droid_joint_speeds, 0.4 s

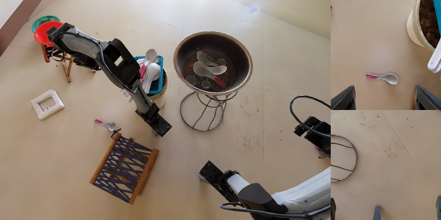R joints -14 76 97 -84 -5 -12, 270 -279 669, 45 -1 -89, 0 -100 1, 98. L joints 101 103 95 -73 13 73, -33 598 531, 20 19 -96, 46 -88 -7, 60. Camera -133 11 1169, 25 24 -94, 69 -72 0

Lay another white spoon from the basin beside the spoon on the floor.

[0.00, 0.00, 0.00, 0.00, 0.00, 0.00, 0.00, -0.74, -0.04, 0.15, -0.19, 0.06, 0.09, 0.39]
